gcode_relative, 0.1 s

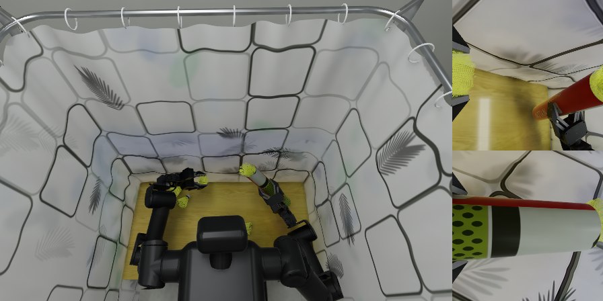R 419 -224 216, 88 48 6, 39 -78 49, 66. L 431 92 255, 25 -79 -56, -97 -16 -20, 47. Camera -120 -19 1436, 52 0 -85, -2 -100 -1

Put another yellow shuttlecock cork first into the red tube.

T1 G91 G1 X0.0 Y0.0 Z0.0 A0.0 B0.0 C0.0 S24.1
T2 G91 G1 X-0.3 Y-7.1 Z12.9 A-3.7 B1.0 C-0.1 S27.2
